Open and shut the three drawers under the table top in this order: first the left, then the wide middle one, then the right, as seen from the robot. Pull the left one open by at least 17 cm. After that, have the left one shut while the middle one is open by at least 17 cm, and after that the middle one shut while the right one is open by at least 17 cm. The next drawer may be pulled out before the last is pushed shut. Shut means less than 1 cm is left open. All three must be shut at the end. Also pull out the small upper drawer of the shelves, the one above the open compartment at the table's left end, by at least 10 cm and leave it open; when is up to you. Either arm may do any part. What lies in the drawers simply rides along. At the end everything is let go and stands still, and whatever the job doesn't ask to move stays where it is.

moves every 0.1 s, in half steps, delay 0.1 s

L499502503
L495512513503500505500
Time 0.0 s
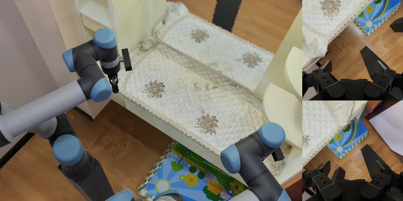C560 R588780340497600500522501402085 L463776428502600499520499402085

L488526529507498510500
L480540545509498518500
L471554561510496522500
L460564573513498527500
L448574583515498533500
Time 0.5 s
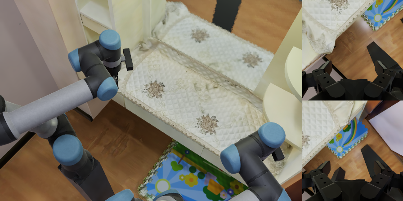C560 R588780340497600500522501402085 L459783437491599506521508403085

L435580590517498537500
L424584595516498542500
L411586596517500547500
L399584597517502551500
L387582593517504554500
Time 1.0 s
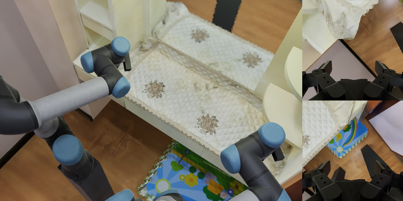C560 R588780340497600500522501402085 L444800459461590519516527405085

L377578590515506558500
L370574583511508560500
L364568574508510562500
L365560564506512563500
L365554554505514564500
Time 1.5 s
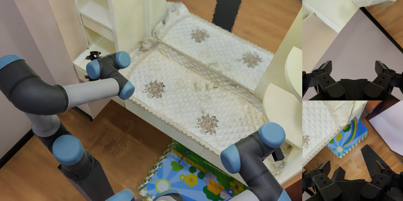C560 R588780340497600500522501402085 L416816479427561531495540409085

L370548544500518565500
L375544533497520564500
L386540524495520564500
L396538514491522562500
L407536505487522559500
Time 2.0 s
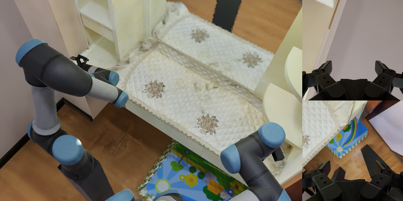C560 R588780340497600500522501402085 L388826488412519544462530412085

L418534497485524556500
L431536491484526554500
L444536485481526551500
L454538478482526548500
L465538473481526544500
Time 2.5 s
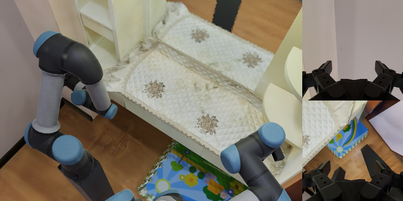C560 R588780340497600500522501402085 L373834488422488561439498421085

L474540469479526541500
L483538468479524536500
L488538467480524531500
L494536466482522527500
L497534466482520524500
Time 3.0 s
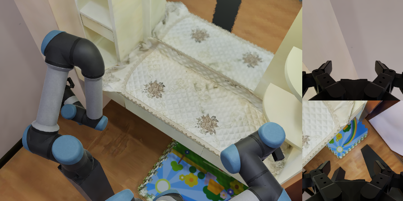C560 R588780340497600500522501402085 L368842482441478578429468437085

L499532467483516521500
L500528468485514517500
L502522474489512512500
L501516480491510508500
L500510486493506504500
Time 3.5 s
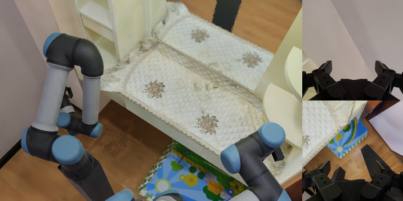C560 R588780340497600500522501402085 L369848476454479586427452450085

L498506489
L498504494
L498502497
L498502497
L498502497
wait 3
L502502503501500502500
L510508515502504506500
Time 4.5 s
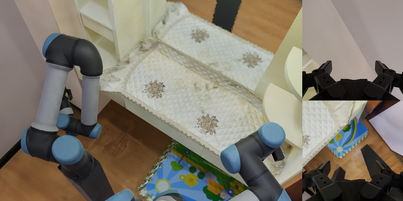C560 R588780340497600500522501402085 L369849475456480588427450453085

L522518533503510515500
L532528551505514521500
L540536563507518529500
L546544568509520535500
L550552567512522543500
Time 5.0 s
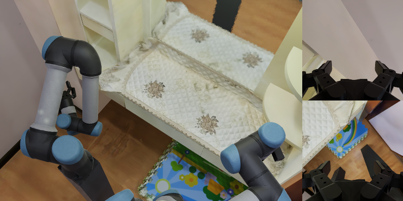C560 R588780340497600500522501402085 L375855484468472590431442457085

L551560562515520548500
L552566552517520554500
L548574540520518559500
L546580525521516560500
L542588513524514561500
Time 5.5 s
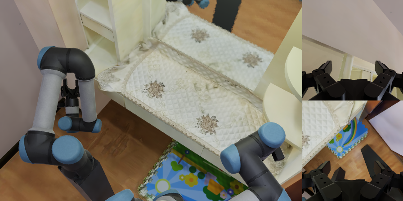C560 R588780340497600500522501402085 L387869497499453588452423458085

L539590498523512559500
L535592488525510558500
L530590480522508555500
L526584478521506549500
L519572478517504539500
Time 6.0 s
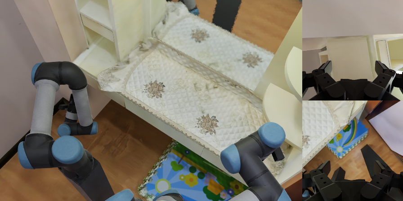C560 R588780340497600500522501402085 L396890495530444577485417446085

L514556481515504529500
L508536487509502518500
L504516495503500508500
L502504499
hold
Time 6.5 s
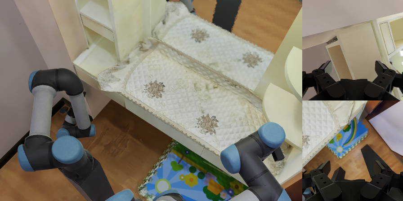C560 R588780340497600500522501402085 L398899492541445572498420440085

hold
hold
L515484522501510502500
L528468541498520501500
L536458553498526501500
L532460548498524501500
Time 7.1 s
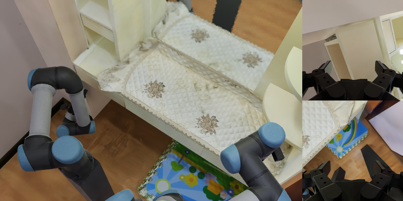C560 R588780340497600500522501402085 L401896496547446570495419441085

L531466542501522502500
L528468539500520500500
L522474533500516500500
L519476528498512501500
L515476522501508502500
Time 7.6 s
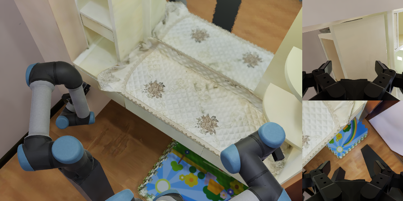C560 R588780340497600500522501402085 L407890505557447562486419443085

L512472518
L503474508
L500476500
L491486487
L485492481
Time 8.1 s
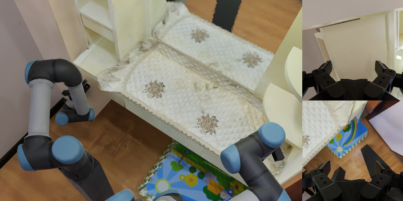C560 R588780340497600500522501402085 L408885506559447561485419444085

L479496476
L480496475
L479496473
L479498473
L477498472
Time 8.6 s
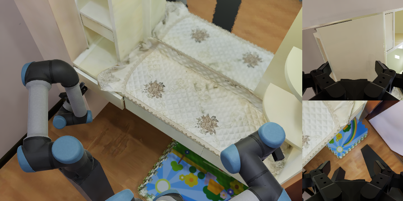C560 R588780340497600500522501402085 L405885501559447560485419444085

L478498474
L479498473
L479498473
L479498473
L479498473
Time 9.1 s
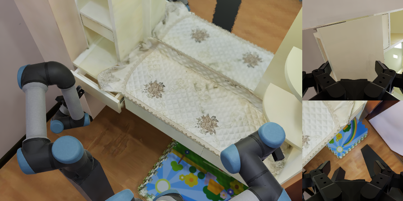C560 R588780340497600500522501402085 L400885495559447560485419444085

L478498471
L478498471
L478498471
L479498473
L479498473
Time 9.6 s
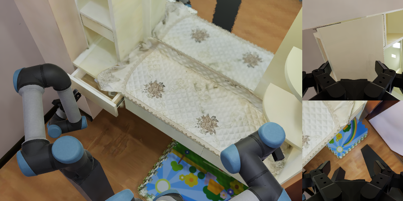C560 R588780340497600500522501402085 L396885489559447560485419444085

L479498473
L478498471
L478498471
L478498471
L479498473
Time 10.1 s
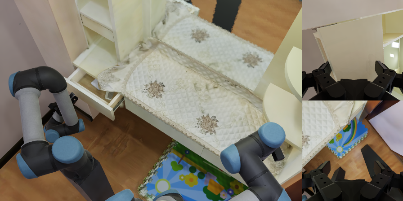C560 R588780340497600500522501402085 L392885483559447560485419444085

L479498473
L479498473
L486498483
L487498485
L487498485
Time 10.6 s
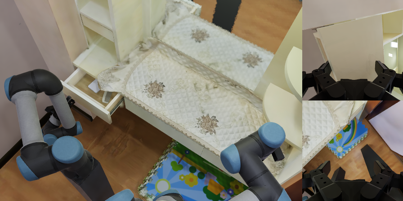C560 R588780340497600500522501402085 L388885478559447560485419444085

L484498480
L485498481
L486498483
L487498485
L488498486
